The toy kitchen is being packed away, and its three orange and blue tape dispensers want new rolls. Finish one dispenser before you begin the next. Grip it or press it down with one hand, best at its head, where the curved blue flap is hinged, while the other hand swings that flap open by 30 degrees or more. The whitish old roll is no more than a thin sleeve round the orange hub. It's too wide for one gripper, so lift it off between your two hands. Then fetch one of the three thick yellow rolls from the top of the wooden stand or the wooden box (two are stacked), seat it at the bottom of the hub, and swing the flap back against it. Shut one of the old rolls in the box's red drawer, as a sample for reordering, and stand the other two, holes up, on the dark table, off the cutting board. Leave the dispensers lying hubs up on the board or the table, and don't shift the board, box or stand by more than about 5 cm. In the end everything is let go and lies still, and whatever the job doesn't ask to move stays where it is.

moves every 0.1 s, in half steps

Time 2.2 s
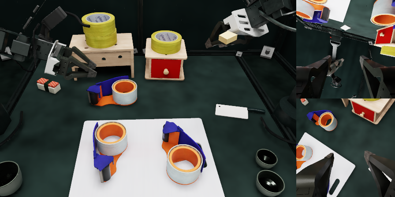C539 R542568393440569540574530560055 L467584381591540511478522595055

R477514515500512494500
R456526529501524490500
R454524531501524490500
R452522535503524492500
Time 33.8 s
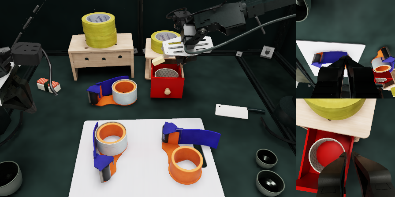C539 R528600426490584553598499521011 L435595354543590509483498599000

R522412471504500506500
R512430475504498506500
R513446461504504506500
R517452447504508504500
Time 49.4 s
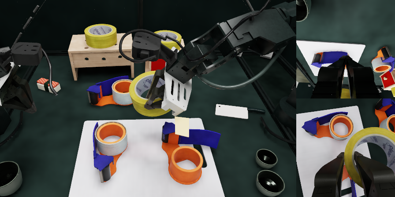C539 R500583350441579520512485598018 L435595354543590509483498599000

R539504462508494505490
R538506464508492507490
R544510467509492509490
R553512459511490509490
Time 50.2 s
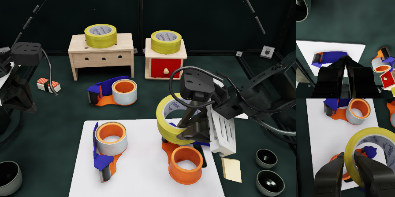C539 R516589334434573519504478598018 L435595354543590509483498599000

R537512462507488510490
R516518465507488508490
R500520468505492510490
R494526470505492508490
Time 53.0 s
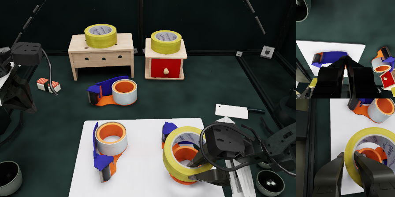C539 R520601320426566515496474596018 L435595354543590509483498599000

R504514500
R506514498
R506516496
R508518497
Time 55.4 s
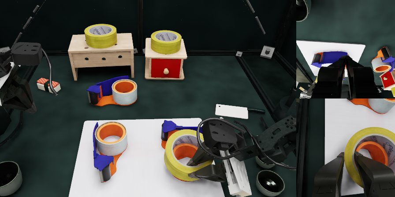C539 R522608326427568508496484599018 L435595354543590509483498599000

R500494504476500502490
R500492504472500502490
R500492502472500502490
R500498498480498501490
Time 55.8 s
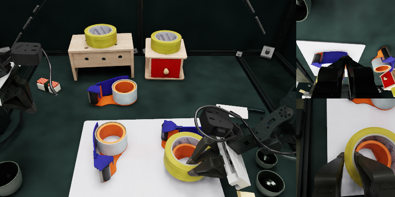C539 R521608328426568498497499600018 L435595354543590509483498599000

R500506496490498501490
R502504494
R502500496
R502502496
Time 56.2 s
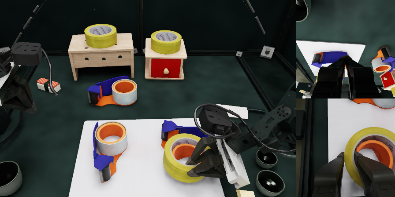C539 R521609328426567496496502600018 L435595354543590509483498599000

R502500496
R502500496
R502500496
R502500496
hold
R502500498500500500514
R502500498502500500513
R502500498502500500511
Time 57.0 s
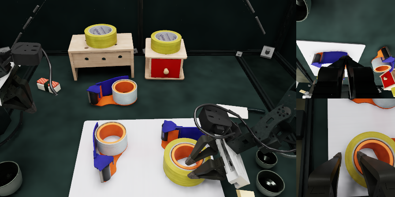C539 R521609328426567496497502600029 L435595354543590509483498599000

hold
hold
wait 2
R500478498
R498456498
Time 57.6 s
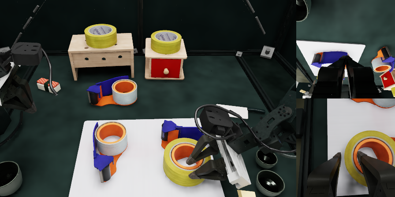C539 R522608328426568497496500600030 L435595354543590509483498599000

R500444524498504498500
R501444550498508496500
R499448570498512494500
R505464582499512492500
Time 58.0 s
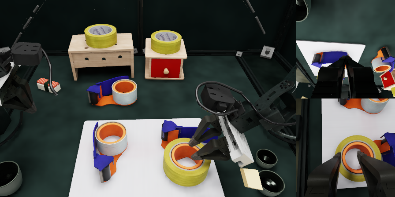C539 R523600333428569499497499600030 L435595354543590509483498599000

R512478587499512490500
R518488589499512490500
R516498567499510492500
R522504564499508492470
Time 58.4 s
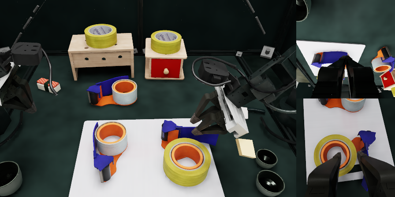C539 R525596348432573503503499600023 L435595354543590509483498599000

R528510568499506490470
R533510580497508490484
R524510564497508492500
R526524556497508492500
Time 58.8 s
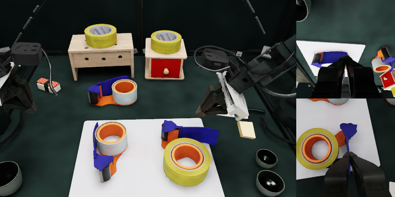C539 R530597359435576504506500600000 L435595354543590509483498599000

R533538554497506492500
R538546563495506492500
R525534544496506496500
R513520523498504496500
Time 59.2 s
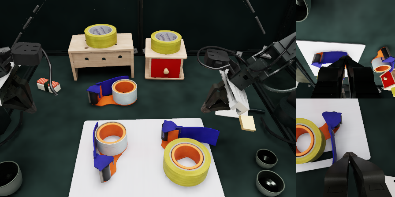C539 R535601367438578504508501600000 L435595354543590509483498599000

R504542502
R502570498
R502560498
R504538498
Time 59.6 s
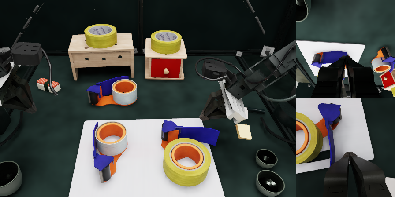C539 R535608367438578504509501600000 L435595354543590509483498599000

R504524500
R502520470
R502518440
R500512436
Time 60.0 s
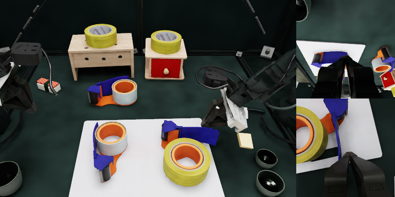C539 R536611361439579504509502600000 L435595354543590509483498599000

R494504443
R487500455
R481502455
R475502454
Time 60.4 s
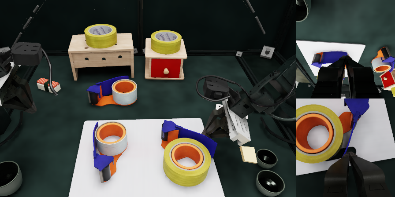C539 R534612354439579504508501600000 L435595354543590509483498599000

R482500469
R489500485
R494498496
R494498496
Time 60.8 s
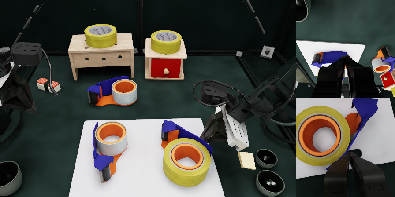C539 R532612351439579505508500600000 L435595354543590509483498599000

R511458515
R526416532
R522428527
R509466519496506502500
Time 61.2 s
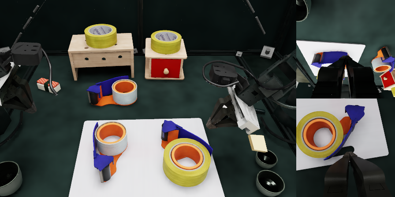C539 R536602354439579504507501600000 L435595354543590509483498599000

R500492506
R498498504
R498498502
R498498504
R498498502
R496498502
hold
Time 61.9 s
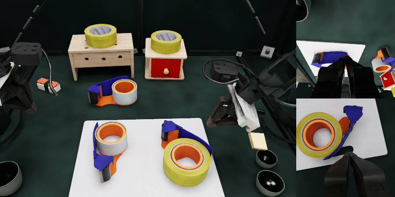C539 R536602355439579504508501600000 L435595354543590509483498599000

hold
hold
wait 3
R475490508502504502500 L500494504499506510500
R449480519504508504500 L499490510497512520500
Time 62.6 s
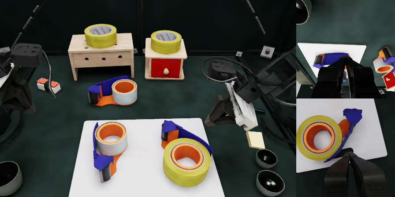C539 R534600355438578505510501599000 L434595354540591507488497599000

R430476530504512504500 L505492514490514523500
R426476533506514504500 L509498513485514521500
R427476537506514504500 L514500507481514515500
R429478540506512504500 L520500503479516511500
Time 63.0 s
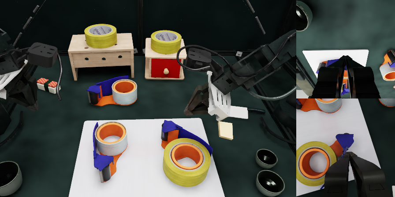C539 R521597361437577512518499598000 L435596356528596497500504600000

R431476544506512504500 L528496504476516502500
R433478546506514504500 L534494506474516498500
R435482550506514504500 L541488511473514490500
R435484552506512504500 L545486515473512484500
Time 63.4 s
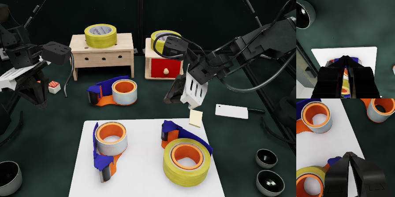C539 R510594368437575519525497597000 L439596357526595482511516598000

R438484556508512505500 L551482523475510478500
R440484558508512505500 L554480528478508473500
R442484560506512504500 L556478538480506467500
R444488565506512504500 L557478544482502463500
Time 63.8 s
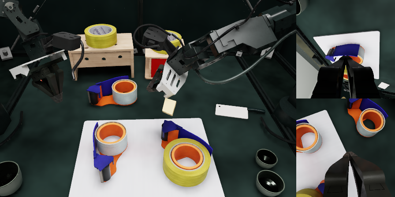C539 R499592379437573528534493594000 L449594363539586466524526593000

R447490569506514504500 L557480556486498461500
R448490567506512502500 L552482561490496461500
R454492565506512502500 L546486571496492462500
R458494565506512504500 L539490577498490462500
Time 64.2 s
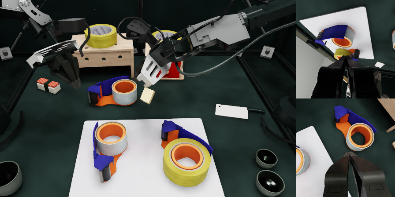C539 R491592389439571534540491591000 L457591372556575463530523592000

R471494546506508502500 L527494554498490472500
R473494548504508504500 L520496557502488474500
R471496552506508504500 L520502565506486472500
R477494545504506504500 L514502561504486476500
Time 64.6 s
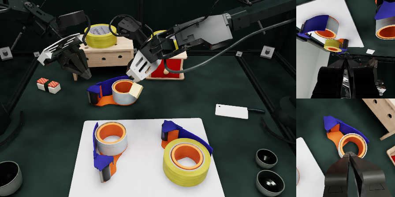C539 R485594398440570539544488589000 L462591383570564468530514594000

R477498551504508504500 L510510563505484478500
R474502554504510504500 L506516567510482477500
R481502547504508502500 L502516558507484480500
R485504539502508504500 L497526544503484488500
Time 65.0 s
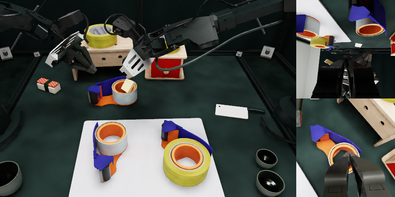C539 R481596408442569544549486586000 L464594395580556479523504597000

R488506527502504504500 L494534530503488492500
R490508523 L492534524502490494500
R493504520500504504500 L491530519502490496500
R493500518500504504500 L493524516500490496500
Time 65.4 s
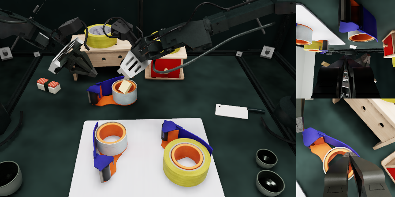C539 R479600412443568546550485585000 L463600399582555484519500598000

R495494512 L493516512500492496500
R497494508 L495512508498494496500
R500498504 L498514504
R500502502 L498516502
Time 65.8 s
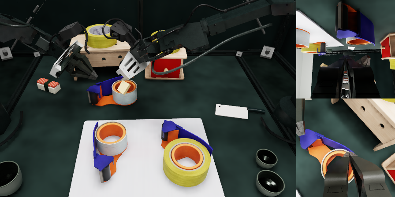C539 R478601413443568546551485585000 L462603400583554486517499599000

R502506502 L498514502
R504510500 L498514502
R506506500 L498508502
R508502501 L498502502
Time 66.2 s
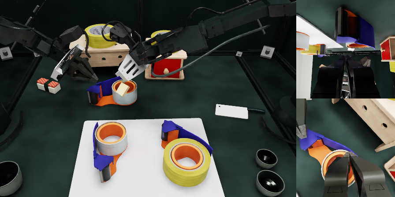C539 R478603413442567546551486585000 L462605400583554486517500599000

R508498501
R508498501
R508498501
R508498501
